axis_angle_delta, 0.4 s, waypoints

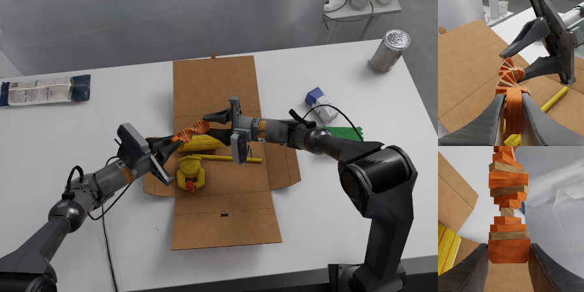R 411 -1 141, 37 90 -24, 54 1 84, 33. L 353 91 179, 56 -76 -32, -81 -58 -4, 10. Camera -2 3 875, 43 -3 -90, -12 -99 -3

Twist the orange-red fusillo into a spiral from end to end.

right position: 0.2 -0.2 0.1; rotation: -0.22 -0.90 -0.37 0.6; gripper: 0.0
left position: -0.2 0.1 -0.6; rotation: -0.54 0.78 0.32 30.6; gripper: 0.0
